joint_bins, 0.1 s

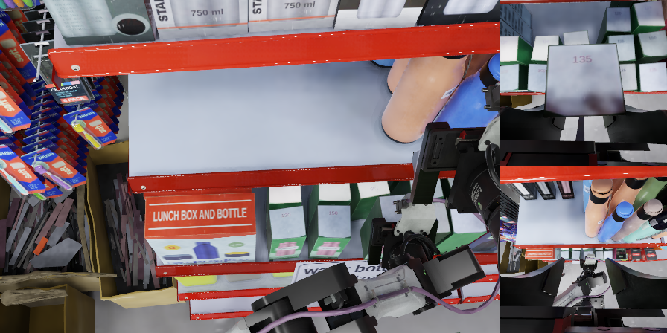R joints 0 48 71 -53 3 2, 240 -238 306, 86 -5 -51, -7 -100 -1, 87. L joints -74 155 107 -16 -50 -58, 251 -266 -107, 81 -8 -58, -8 -100 1, 62. Camera 18 32 884, 38 -4 -93, -11 -99 0

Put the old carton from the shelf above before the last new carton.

128 128 128 128 128 128 255 128 129 130 127 128 127 63
